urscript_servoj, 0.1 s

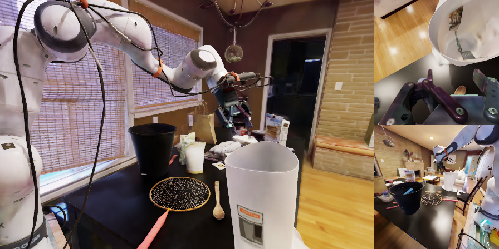R joints 8 15 -25 -96 -31 115 -76, 614 -283 374, -2 -57 -82, -96 25 -15, 73. Camera 8 -600 539, 70 68 -22, 70 -71 1
servoj([0.1440, 0.2571, -0.4358, -1.6811, -0.5325, 2.0158, -1.3188])
rq_move(44)

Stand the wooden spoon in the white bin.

servoj([0.1607, 0.3567, -0.4199, -1.5746, -0.4844, 1.9431, -1.2255])
rq_move(45)
